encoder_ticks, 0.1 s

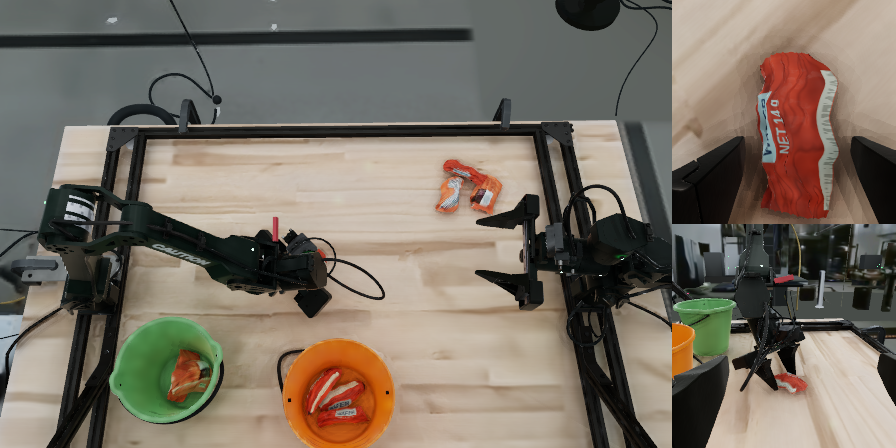R joints -2 0 2 -1 3 -3, 24 -217 205, 10 99 1, 99 -10 3, 80. L joints -1 108 54 -15 -21 -40, 51 79 12, 34 -35 -87, -73 -68 -1, 55. Camera -288 21 1040, 39 0 -92, -1 -100 0
2020,2048,2068,2038,2084,2017,80,2042,3273,2663,1872,1808,1590,55

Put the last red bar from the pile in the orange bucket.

2020,2048,2068,2038,2084,2017,80,2044,3280,2662,1879,1812,1597,55
